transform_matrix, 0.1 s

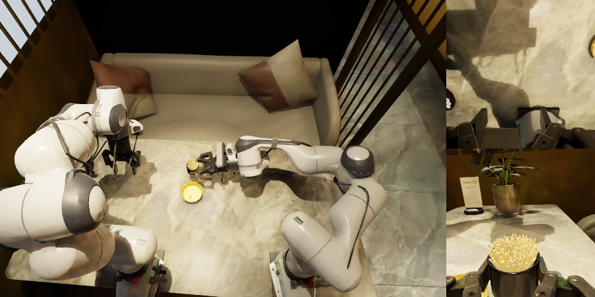R 411 130 88, -3 98 -22, 100 2 -1, 59. L 305 375 228, -42 0 -91, -2 -100 1, 71. Camera -177 -13 1165, 54 0 -84, 2 -100 1
right matrix: 0.009 1.000 -0.025 0.411 0.216 0.023 0.976 0.130 0.976 -0.014 -0.216 0.088; gripper: 0.059
left matrix: 0.908 -0.020 -0.418 0.305 -0.021 -1.000 0.003 0.375 -0.418 0.006 -0.908 0.228; gripper: 0.071

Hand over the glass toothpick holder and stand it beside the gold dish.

right matrix: -0.011 0.999 -0.037 0.382 0.225 0.039 0.974 0.094 0.974 0.003 -0.225 0.083; gripper: 0.019
left matrix: 0.948 -0.053 -0.314 0.268 -0.047 -0.999 0.027 0.414 -0.315 -0.010 -0.949 0.236
